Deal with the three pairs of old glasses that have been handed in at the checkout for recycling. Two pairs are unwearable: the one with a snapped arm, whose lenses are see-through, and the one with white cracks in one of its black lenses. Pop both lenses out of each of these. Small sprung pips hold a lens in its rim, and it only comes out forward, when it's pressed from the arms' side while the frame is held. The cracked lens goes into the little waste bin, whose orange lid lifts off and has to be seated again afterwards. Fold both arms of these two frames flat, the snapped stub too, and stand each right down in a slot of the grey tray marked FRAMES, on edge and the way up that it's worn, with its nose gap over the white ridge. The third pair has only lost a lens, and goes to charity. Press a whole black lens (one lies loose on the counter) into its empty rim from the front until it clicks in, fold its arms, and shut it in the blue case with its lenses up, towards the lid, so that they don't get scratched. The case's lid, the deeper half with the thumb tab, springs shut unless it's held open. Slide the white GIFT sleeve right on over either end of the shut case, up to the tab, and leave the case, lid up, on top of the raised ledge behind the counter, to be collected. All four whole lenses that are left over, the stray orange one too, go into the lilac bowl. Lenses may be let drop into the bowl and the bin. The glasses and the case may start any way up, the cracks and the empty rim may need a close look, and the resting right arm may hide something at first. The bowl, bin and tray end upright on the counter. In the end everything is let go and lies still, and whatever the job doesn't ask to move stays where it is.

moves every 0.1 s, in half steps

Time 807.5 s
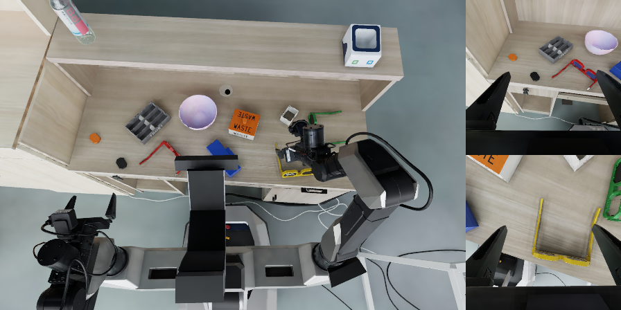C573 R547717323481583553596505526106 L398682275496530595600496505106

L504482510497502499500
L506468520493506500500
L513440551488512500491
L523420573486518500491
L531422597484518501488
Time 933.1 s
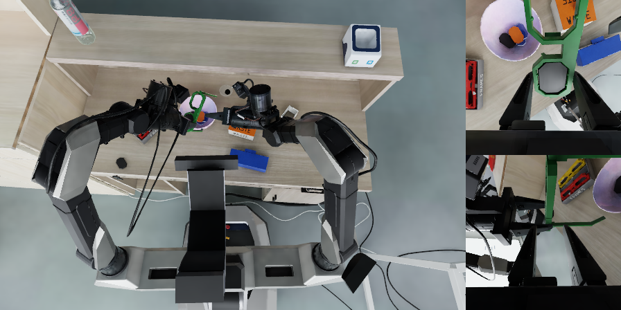C573 R477686338409533527540585533032 L460695337542584534580483443045

R471512511501498502500
R464518511
R469522508
R475518506
R480512506
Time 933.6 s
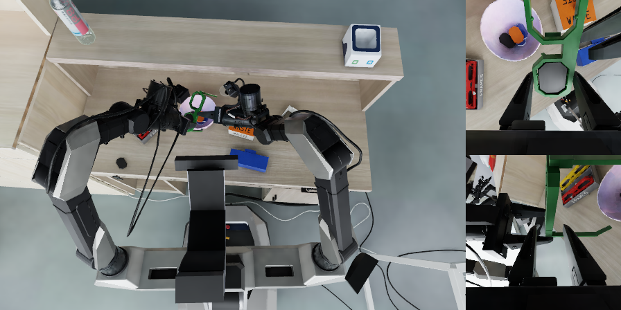C573 R470689341409532526539586533032 L460695337542584534580483443045

R484508505
R485508502
R485508502
R485510502
R487510501
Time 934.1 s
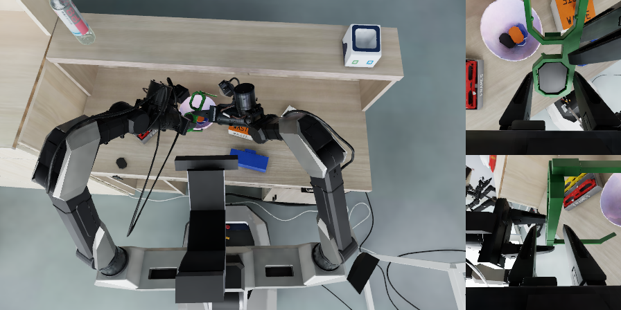C573 R467690342409531527539586534032 L460695337542584534580483443045

R493508500
R499504498
hold
hold
R502502499500498500468
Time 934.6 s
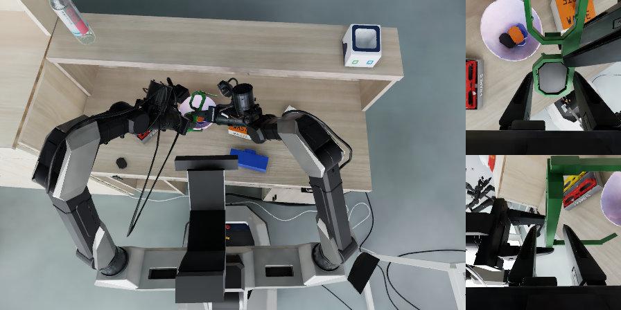C573 R466690342409531526539586534025 L460695337542584534580483443045

R502502499500498500468
R501502502500500500483
R501502502500500500491
R500500500500500500491
R500502500500500500491
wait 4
L500500500500500500521
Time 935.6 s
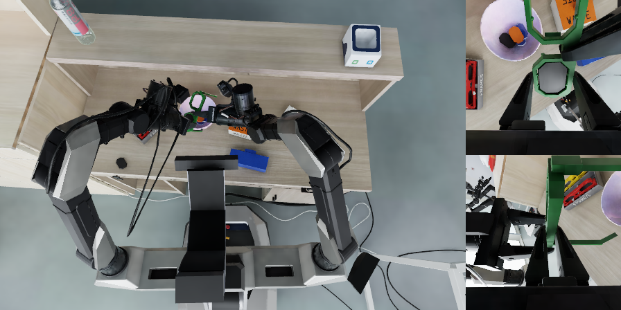C573 R466690342409531526539586534010 L460695337542584534581483443047

L500500500500500500521
L500500500500500500517
R500496500
R500494500
R500496500
hold
L495490496
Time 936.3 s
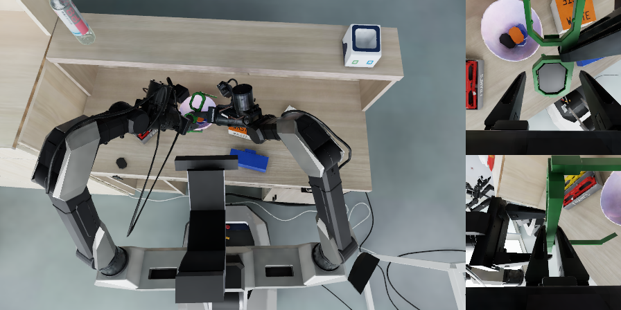C573 R466691342409532526539586533010 L460695337542584534581483443065

L489478490
L477456482
L466442477
L442474476501484502500
L424514477500468504500
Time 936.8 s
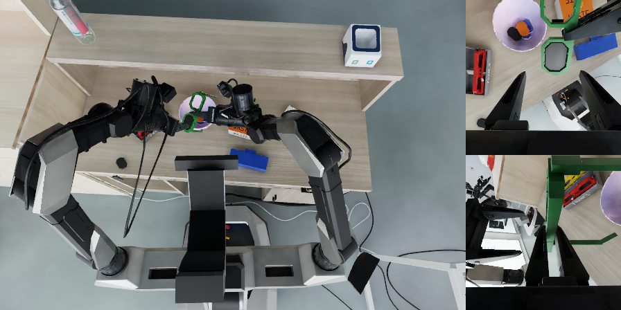C573 R466691342409532526539586533010 L451687333539584538585483449065

L406560472498458508500
L402582470496456509500
L399590467496454509495
L398588470496454509495
L398586470496454509494
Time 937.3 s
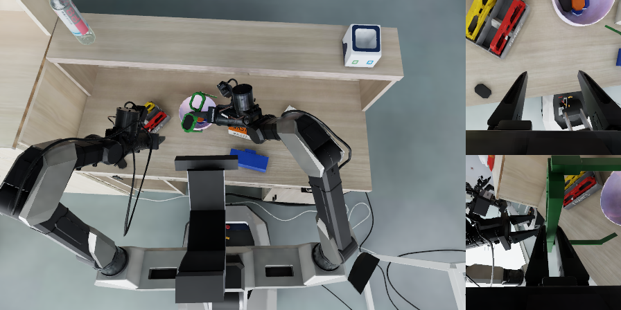C573 R466691342409532526539586533010 L427706327517586549598488487060

L399588472498454508500
L400590469496454509500
L397594466495454510500
L399592467496454509500
L399592467494454509500
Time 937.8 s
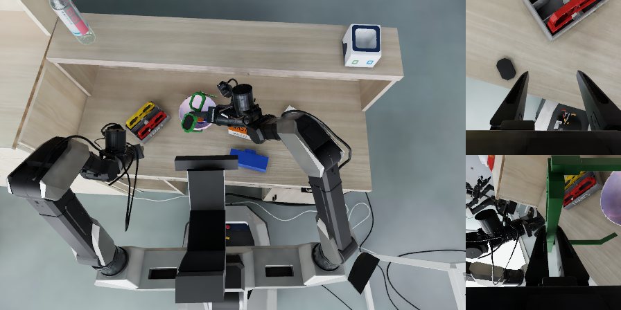C573 R466691342409532526539586533010 L403726322491586551596494528058

L402590465494454509500
L403586467495454508500
L427568471494466506500
L450548477494478506500
L477522491498490501500
